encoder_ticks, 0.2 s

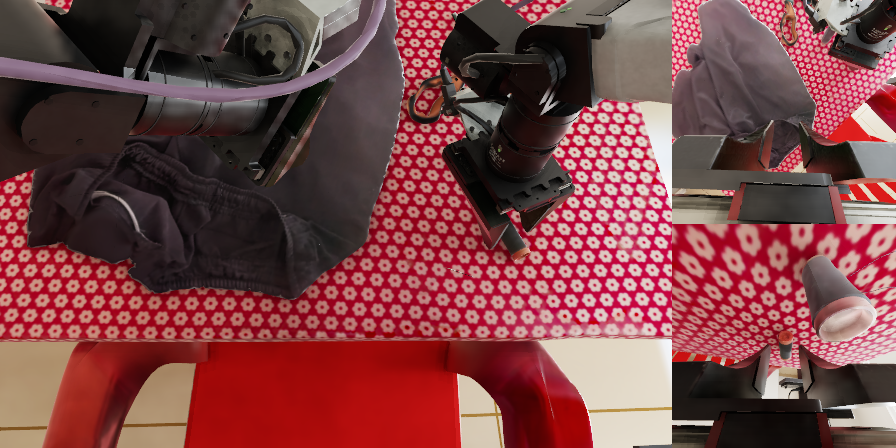R joints 35 118 83 -57 -1 13, 269 -201 19, -4 -2 -100, 37 -93 0, 45. L joints -50 103 84 -26 -1 -1, 307 37 154, 45 -53 -72, -76 -65 0, 40. Camera 44 7 552, 40 -3 -92, -4 -100 2
2444,3392,2987,1403,2041,2198,45,1480,3225,3000,1747,2042,2042,40

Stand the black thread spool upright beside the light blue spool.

2443,3392,2970,1422,2046,2200,46,1480,3225,3000,1747,2042,2042,40
